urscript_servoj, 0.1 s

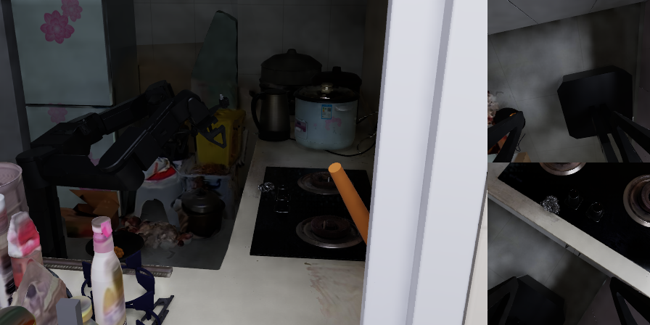R joints -100 27 65 -80 -84 -24 89, 671 -98 260, 45 32 -83, 52 -86 -5, 99. L joints 109 -39 -91 122 104 71 -89, 481 154 117, 10 -2 -99, -22 -98 0, 93. Torso joints 180. Base. Camera 883 -1767 793, -7 94 -34, 100 7 0
servoj([-1.7497, 0.4687, 1.1288, -1.4036, -1.4577, -0.4124, 1.5510]) # right
rq_move(2) # right
servoj([1.9111, -0.6787, -1.5851, 2.1337, 1.8155, 1.2377, -1.5565]) # left
rq_move(17) # left
set_torso([0.180])
set_base([0.000, 0.000, 0.0000])

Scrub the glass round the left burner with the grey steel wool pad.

set_base([0.010, -0.002, 0.0000])
